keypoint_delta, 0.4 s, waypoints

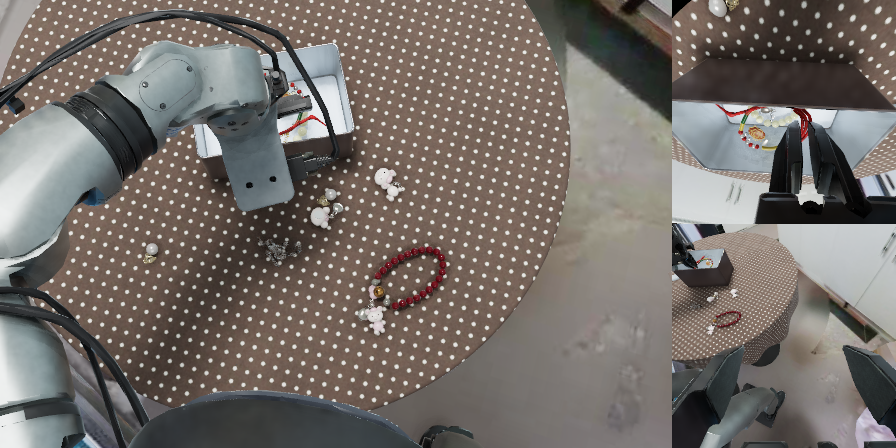R 288 526 7, -23 56 80, 97 10 21, 82. L -84 663 275, -4 97 23, -97 1 -24, 5. Camera 718, 0 97 25, 100 0 0

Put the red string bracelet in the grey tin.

R500500500 L498521501501498503491499500
